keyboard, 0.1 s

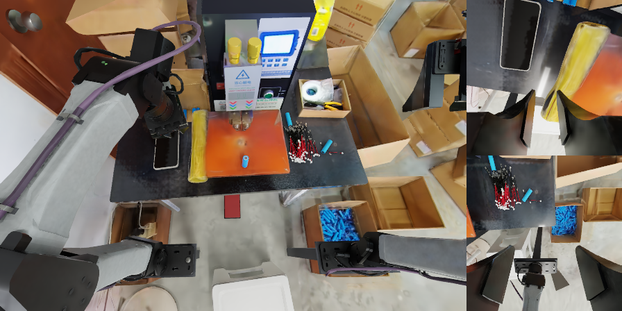R 381 329 249, -1 88 47, 100 0 1, 87. L -144 469 271, -6 92 39, 95 -7 31, 30. Camera 642, 1 92 40, 100 -1 0

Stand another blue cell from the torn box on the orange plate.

L> a2 f11 w16 i5 e2
